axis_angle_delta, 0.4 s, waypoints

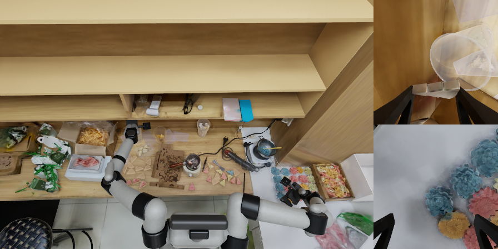R 237 -549 83, 23 24 -94, 71 -71 -1, 89. L 631 380 189, 55 20 -81, -81 -8 -58, 46. Camera -114 45 1346, 55 -1 -83, 0 -100 1

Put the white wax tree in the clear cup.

right position: 0.1 0.0 0.0; rotation: 0.01 -0.91 0.42 0.4
left position: 0.2 -0.2 0.2; rotation: -0.52 -0.45 0.73 1.0; gripper: 4.1
